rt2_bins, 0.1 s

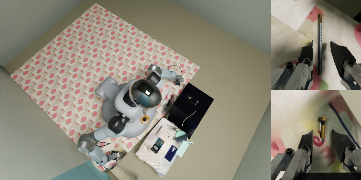R 99 -446 110, 29 34 -90, 77 -64 0, 30. L 193 694 109, 45 29 -84, 54 -84 0, 26. Camera 138 -197 1836, -20 25 -95, 79 61 0

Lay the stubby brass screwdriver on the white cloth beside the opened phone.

0 129 129 127 128 128 128 176 129 128 126 128 128 128 193
